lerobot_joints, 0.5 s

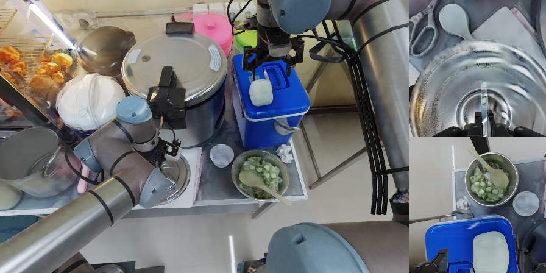R joints 89 -84 70 -74 -101 5, 516 -232 424, -4 -19 -98, 8 98 -19, 87. L joints 47 -97 121 -110 -94 92, 357 133 159, -12 0 -99, 72 -69 -9, 9. Camera 76 -23 874, 49 -2 -87, -6 -100 -1
{"right_j1.pos": 89.1, "right_j2.pos": -84.1, "right_j3.pos": 70.4, "right_j4.pos": -73.8, "right_j5.pos": -100.6, "right_j6.pos": 5.1, "right_grip.pos": 100, "left_j1.pos": 47.4, "left_j2.pos": -96.7, "left_j3.pos": 121.5, "left_j4.pos": -109.7, "left_j5.pos": -94.4, "left_j6.pos": 91.9, "left_grip.pos": 10}

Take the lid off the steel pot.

{"right_j1.pos": 89.1, "right_j2.pos": -84.1, "right_j3.pos": 70.4, "right_j4.pos": -73.8, "right_j5.pos": -100.6, "right_j6.pos": 5.1, "right_grip.pos": 100, "left_j1.pos": 38.8, "left_j2.pos": -87.6, "left_j3.pos": 121.6, "left_j4.pos": -119.3, "left_j5.pos": -95.4, "left_j6.pos": 83.4, "left_grip.pos": 0}
